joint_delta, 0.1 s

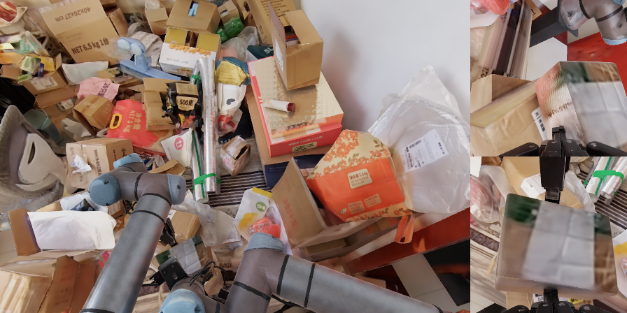R joints 144 -94 107 -117 -101 209, 234 158 371, 28 8 -96, 40 -92 5, 0. L joints 72 -80 95 -62 -117 -107, 351 204 340, -72 -24 -65, -66 -7 75, 0. Camera 138 41 1095, 56 -11 -82, -23 -97 -2

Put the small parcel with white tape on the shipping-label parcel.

R498503504491498499499 L500504505496499500501
